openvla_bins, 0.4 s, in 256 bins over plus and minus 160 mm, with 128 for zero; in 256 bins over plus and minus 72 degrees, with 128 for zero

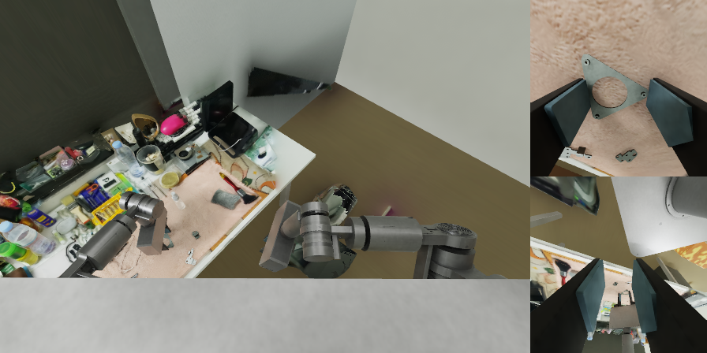R 7 194 702, -30 46 84, -31 78 -54, 25. L -354 222 889, 0 56 83, -9 -82 56, 55. Base. Camera 875, 1 -56 -83

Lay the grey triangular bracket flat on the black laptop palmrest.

128 128 128 128 128 128 82 128 128 128 128 128 128 159 128 128 128
